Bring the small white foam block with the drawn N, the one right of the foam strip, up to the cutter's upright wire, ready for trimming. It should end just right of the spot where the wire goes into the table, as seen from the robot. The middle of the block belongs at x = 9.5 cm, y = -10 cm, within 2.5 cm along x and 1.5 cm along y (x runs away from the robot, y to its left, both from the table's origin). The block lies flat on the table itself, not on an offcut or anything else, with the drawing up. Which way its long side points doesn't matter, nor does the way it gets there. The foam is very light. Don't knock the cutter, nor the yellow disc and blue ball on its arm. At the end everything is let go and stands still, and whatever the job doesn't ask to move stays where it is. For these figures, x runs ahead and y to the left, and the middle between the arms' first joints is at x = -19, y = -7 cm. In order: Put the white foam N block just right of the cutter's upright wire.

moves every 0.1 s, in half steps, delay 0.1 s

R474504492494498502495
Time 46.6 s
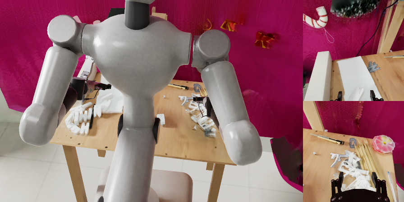C545 R562795548502560580600495501070e568720423 L448792566524558578596500470069e418723443

R447506482490496501500
R414508474486494505491
R394512466481492507493
R388512468479492507489
R388514470481492507492
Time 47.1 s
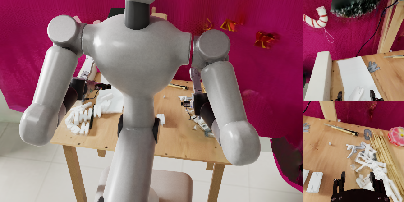C545 R539799539496572569600498508056e564722423 L448792566524558578596500470069e418723443

R388516472481492507489
R388520468479492507493
R407520475483492507500
R427522483488494505500
R457518491494498502500
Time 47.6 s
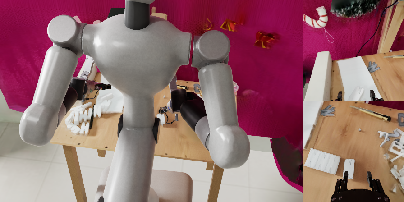C545 R517805533489581557599504514047e557727425 L448792566524558578596500470069e418723443

R472514496
R488508497
R494502500
hold
hold
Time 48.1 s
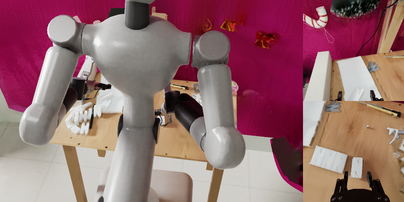C545 R514806532488581557599504514047e554729427 L448792566524558578596500470069e418723443

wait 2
R498518504
R495538508502500496500
R495544510
R495542510
R497532508
R501524508
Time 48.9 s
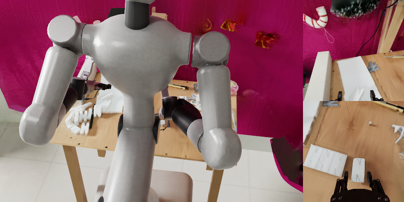C545 R513816534490581558599503514047e553733429 L448792566524558578596500470069e418723443

R502514506e511512511
R502508504e513510509
R500504502500498498477
R500502500500498500477
R500500500500500500484
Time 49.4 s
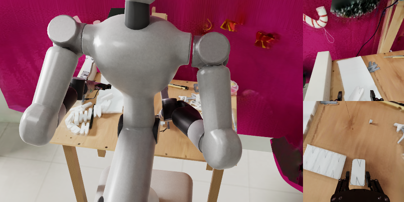C545 R513817535490581557599503514031e554734431 L448792566524558578596500470069e418723443

R500500500500500500493
R502500500500500500494
R500500500500500500494
R502492498500500500504
R504482498
R506472504
R505466508
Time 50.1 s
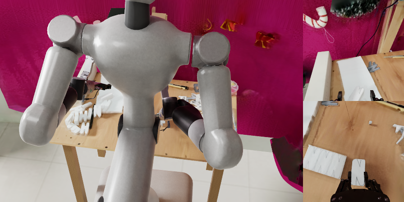C545 R514813535490581557599503514030e554734430 L448792566524558578596500470069e418723443

R503476508
R502490502
hold
hold
hold
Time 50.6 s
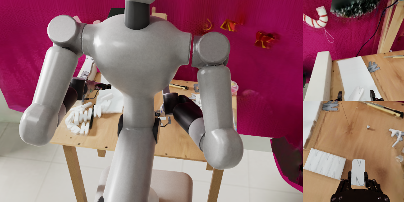C545 R514811536490581558599503514030e555735431 L448792566524558578596500470069e418723443

R498498528508496501500
R496498556514494501500
R496502586520490499500
R497508604526488500500
R502520592522492500500
R503532570514494499500
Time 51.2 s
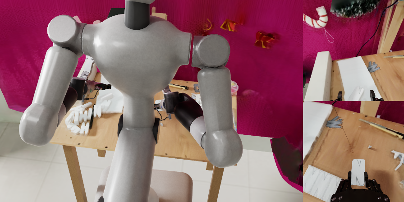C545 R513813555484570569598501522030e557742439 L448792566524558578596500470069e418723443

R501532542506496500500
R502526524
R501518510
R500510506
R500504502
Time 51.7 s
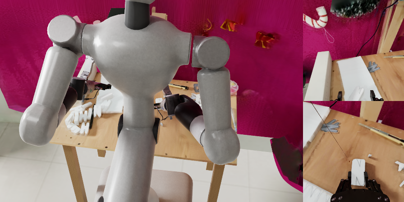C545 R513819560483569571597500524030e557746446 L448792566524558578596500470069e418723443

hold
hold
hold
R500500502500502500517
R500500502500502500517
R500500500500500500513
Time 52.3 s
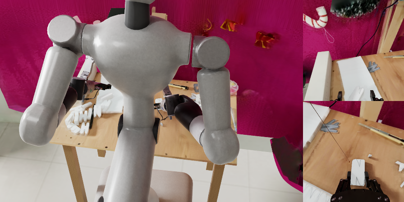C545 R513819560483569571597500523045e557746446 L448792566524558578596500470069e418723443

hold
hold
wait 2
R505482492500500500509
R507464482500500500509
R511444465502500500520
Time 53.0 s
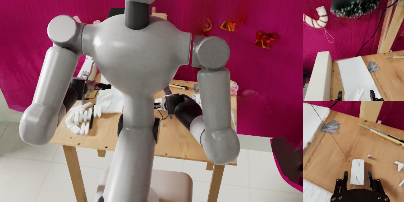C545 R513815559483568571597500523054e558744443 L448792566524558578596500470069e418723443

R513432451500500500515
R513440451498500500510
R511452461
R506476476
R503494490
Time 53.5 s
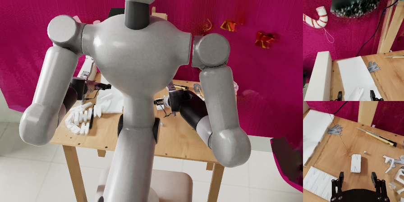C545 R516802550483568571597500523069e562737435 L448792566524558578596500470069e418723443

hold
hold
hold
hold
hold
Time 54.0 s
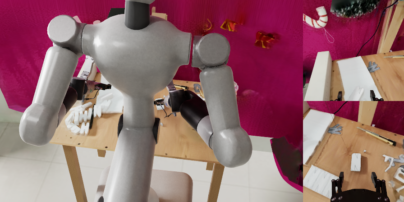C545 R516802550483568571597500523069e563736434 L448792566524558578596500470069e418723443

hold
hold
hold
hold
hold
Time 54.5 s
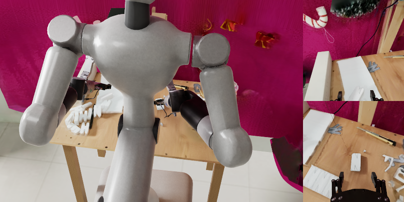C545 R516802550483568571597500523069e563736434 L448792566524558578596500470069e418723443

hold
hold
hold
hold
hold
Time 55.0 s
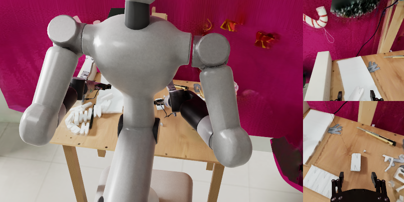C545 R516802550483568571597500523069e563736434 L448792566524558578596500470069e418723443

done
